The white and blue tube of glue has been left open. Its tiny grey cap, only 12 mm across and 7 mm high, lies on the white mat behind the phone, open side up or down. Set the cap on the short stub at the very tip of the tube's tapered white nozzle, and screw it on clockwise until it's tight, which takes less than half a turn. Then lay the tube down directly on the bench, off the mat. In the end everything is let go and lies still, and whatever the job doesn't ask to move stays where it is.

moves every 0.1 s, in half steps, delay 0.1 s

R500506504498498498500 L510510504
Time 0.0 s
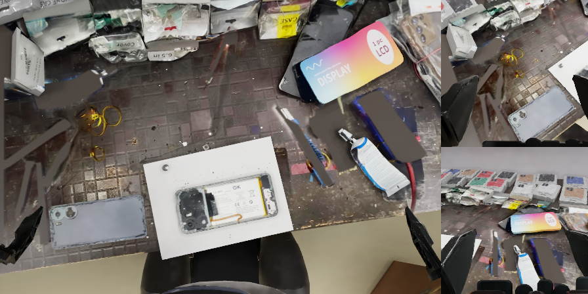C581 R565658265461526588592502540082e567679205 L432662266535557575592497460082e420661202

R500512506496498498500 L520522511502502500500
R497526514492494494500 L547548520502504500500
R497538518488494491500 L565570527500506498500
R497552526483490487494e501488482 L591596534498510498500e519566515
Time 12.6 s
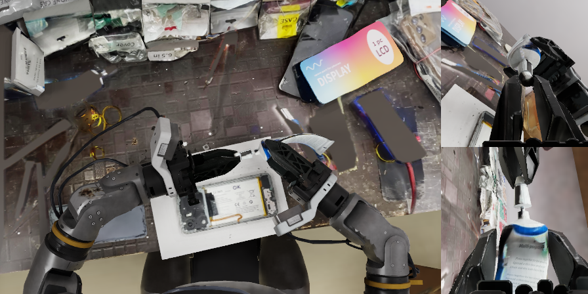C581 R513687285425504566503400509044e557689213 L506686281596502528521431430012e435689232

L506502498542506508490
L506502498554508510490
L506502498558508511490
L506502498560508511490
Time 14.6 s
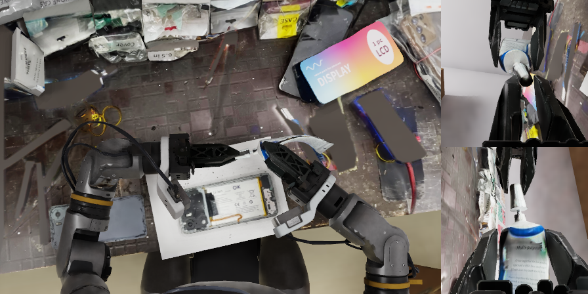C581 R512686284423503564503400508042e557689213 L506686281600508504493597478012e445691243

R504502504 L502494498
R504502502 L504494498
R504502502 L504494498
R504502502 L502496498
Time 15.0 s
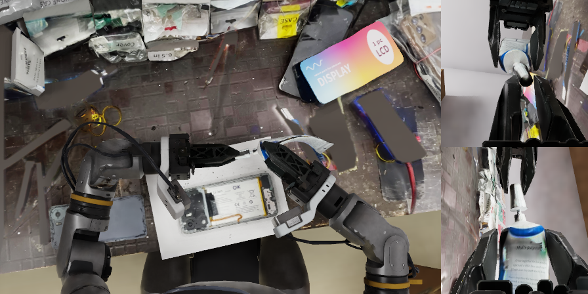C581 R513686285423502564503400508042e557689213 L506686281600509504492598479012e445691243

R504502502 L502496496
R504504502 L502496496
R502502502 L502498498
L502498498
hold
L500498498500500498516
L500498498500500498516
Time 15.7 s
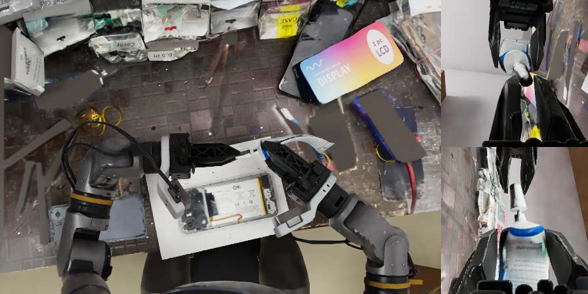C581 R513686285424502565504400508042e557689213 L506686281600508502492598481015e445691243

L500498502500500498511
R488486489506492504490 L498506508496496502500
R490486492506494504490 L498506506496496502500
R492490494504496502490 L498506504
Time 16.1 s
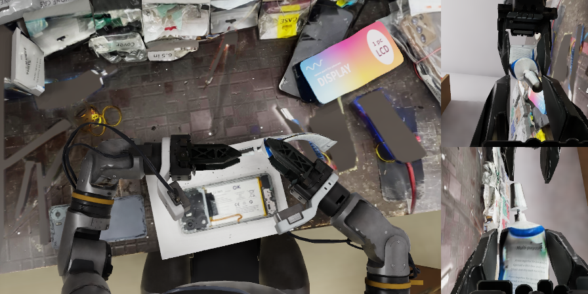C581 R514688286425505566502400509042e557689213 L507685280600506502494598482026e446691243

R494492496 L498504502
R502496498 L494502500
R510500500 L488502499
R528506505492504504490 L476498497
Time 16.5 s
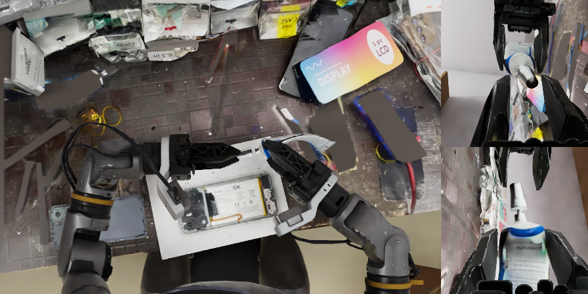C581 R514687285424503565502400508042e558689213 L506686281600508503493598481026e444691243

R544510510486508503490 L466492495
R560518511468516509490 L456484492
R570528511453524512490 L450476490
R575532513437532517490 L452472488
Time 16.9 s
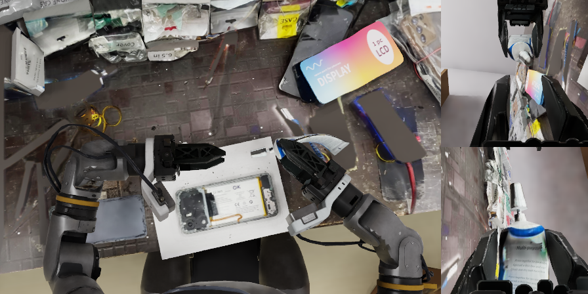C581 R522689286428511569507403524042e561686212 L498684280600508504492598481026e439689242

R577536513427538521490 L459470486
R576536511421540523490 L470476491
R574536509419540522490 L480480493
R576538507417540522490 L490490496
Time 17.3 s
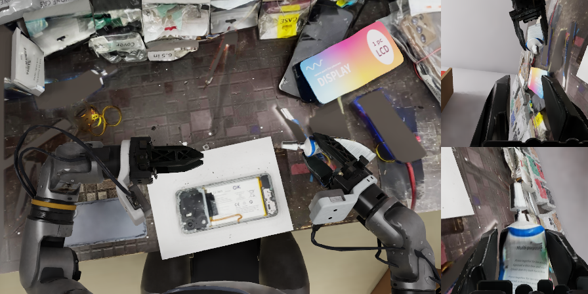C581 R534696288441536572528425560042e565682209 L492680279600507503493598481026e434685240

R576540505417540522490 L494494498
R576540505417542522490
R578540503417542520490
R574544499423540519490
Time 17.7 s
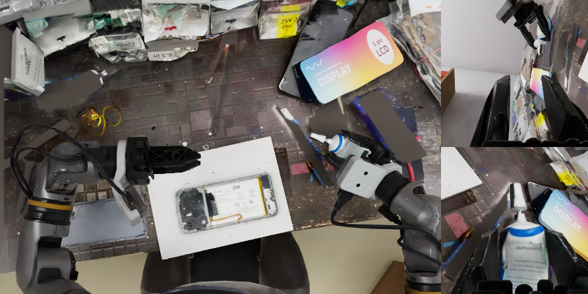C581 R546702289449562560551466579042e569678215 L492679279600507503494598481026e433685240

R570548497429536517490
R552552496447528514490
R542550496462520508490
R526544495478512503490
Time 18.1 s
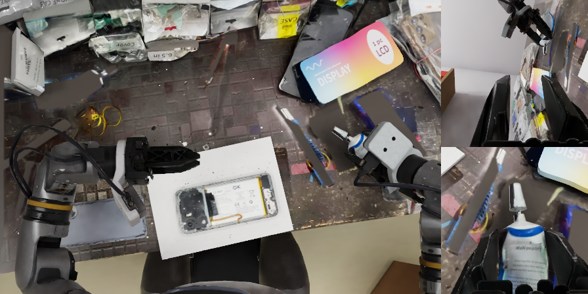C581 R554710289451575545566498576042e572676222 L492679278600507503494598481026e433685240

R518536497490506500490
R514524499
R514512503
R514506503
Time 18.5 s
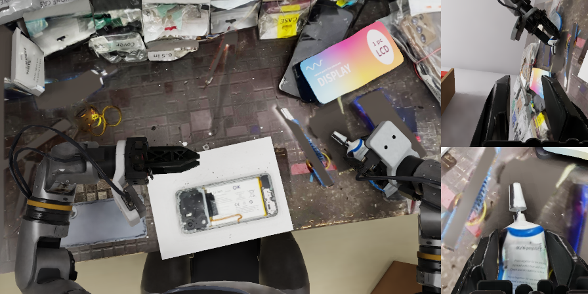C581 R554714289449575542566503575042e571677223 L492679278600507503494598481026e433685240

R514506501498504496490
R514506501498504496490
R514506501498504496490
R514506501498504496490
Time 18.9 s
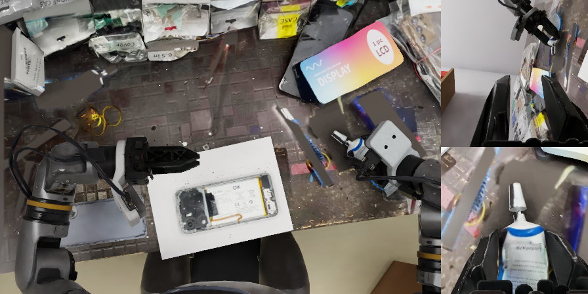C581 R554714289449575542566502575042e571677224 L492679278600507503494598481026e433685240

R512506499498504496490
R510504498
R508504498
R508504498
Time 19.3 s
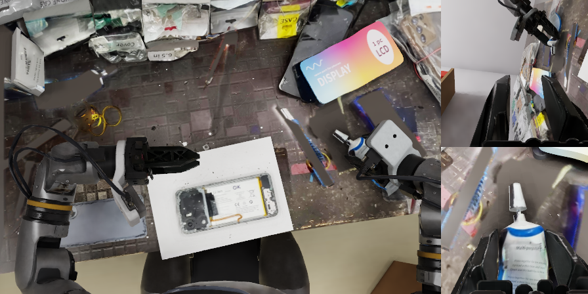C581 R555714289451576543566501575042e571677224 L492679278600507503494598481026e433685240

R508504498
R506504498
R504504498
R504504496
R504504496
R504504498
R504504498
R504504496
R504504496
R504504498
R504504498
R504504496498502498524
R504504496498502498524
R502502496498502500519
R496492504
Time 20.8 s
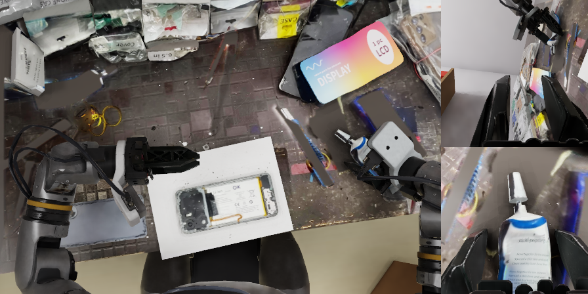C581 R556716288453578542568502573064e571677223 L492679278600507503494598481026e433685240

R496492504
R498494504
R498494504
R502488502
R504482498
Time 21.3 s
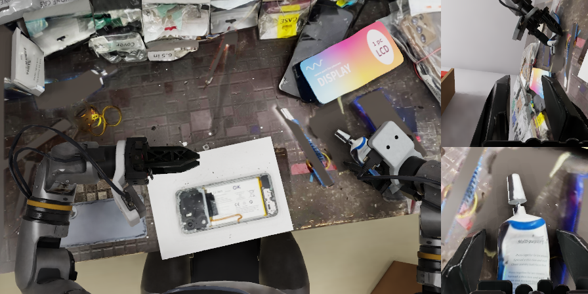C581 R556715289453577543568501573064e572676223 L492679278600507503494598481026e433685240

R511464488
R515448483
R519436481
R517430483
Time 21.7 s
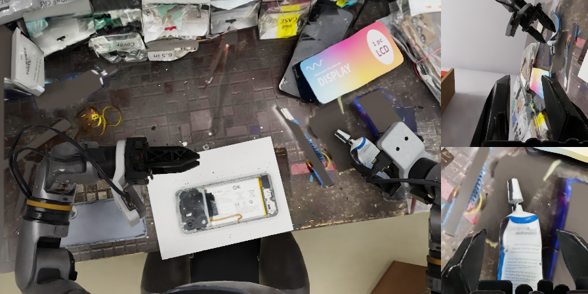C581 R559707287454578543568500574064e573673222 L492679278600507503494598481026e433685240

R513442487
R508456490
R504478494
R502490494
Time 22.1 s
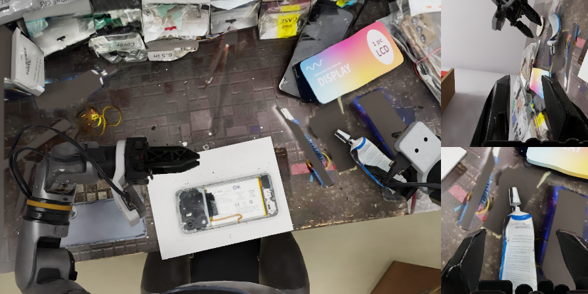C581 R561699285453577543568500574064e575670221 L492679278600507503494598481026e433685240

R502498496
hold
hold
hold
hold
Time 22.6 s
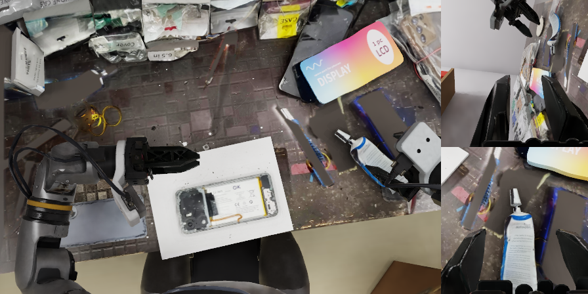C581 R561698285453577543568500574064e576669220 L492679278600507503494598481026e433685240

hold
hold
hold
hold
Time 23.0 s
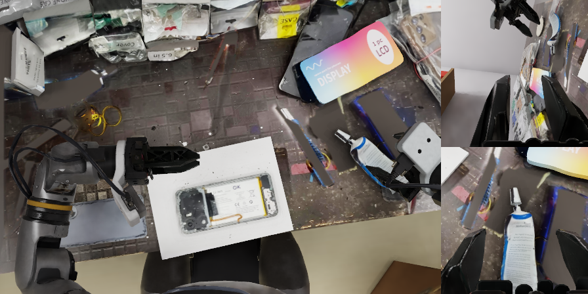C581 R561698285453577543568501573064e576669220 L492679278600507503494598481026e433685240

hold
hold
hold
hold
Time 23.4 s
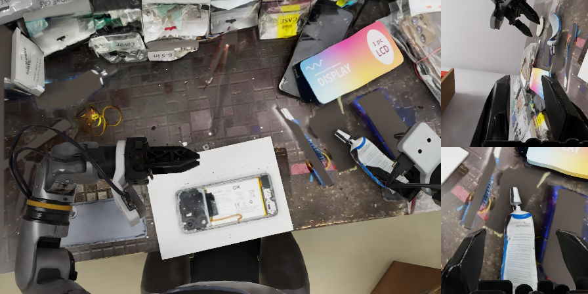C581 R561698285453577543568501573064e576669220 L492679278600507503494598481026e433685240

hold
hold
hold
hold
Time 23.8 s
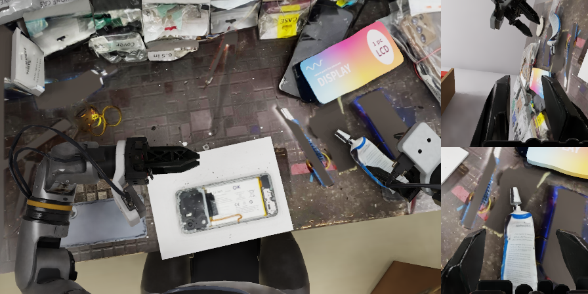C581 R561698285453577543568501573064e576669220 L492679278600507503494598481026e433685240

done
